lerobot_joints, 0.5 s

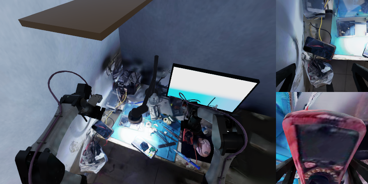R joints 0 114 71 -48 0 13, 346 -311 31, -1 0 -100, -23 -97 0, 77. L joints -4 86 83 -63 5 11, 343 275 240, 39 -11 -91, -26 -96 0, 90. Camera -95 20 879, 69 2 -72, 2 -100 -1
{"right_j1.pos": -0.4, "right_j2.pos": 113.5, "right_j3.pos": 71.4, "right_j4.pos": -48.1, "right_j5.pos": -0.4, "right_j6.pos": 12.7, "right_grip.pos": 86, "left_j1.pos": -3.6, "left_j2.pos": 85.7, "left_j3.pos": 82.6, "left_j4.pos": -63.3, "left_j5.pos": 4.6, "left_j6.pos": 10.8, "left_grip.pos": 100}

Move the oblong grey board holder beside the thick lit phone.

{"right_j1.pos": 0.4, "right_j2.pos": 109.0, "right_j3.pos": 78.3, "right_j4.pos": -59.4, "right_j5.pos": 0.0, "right_j6.pos": 13.4, "right_grip.pos": 86, "left_j1.pos": -3.6, "left_j2.pos": 85.7, "left_j3.pos": 82.6, "left_j4.pos": -63.3, "left_j5.pos": 4.6, "left_j6.pos": 10.8, "left_grip.pos": 100}
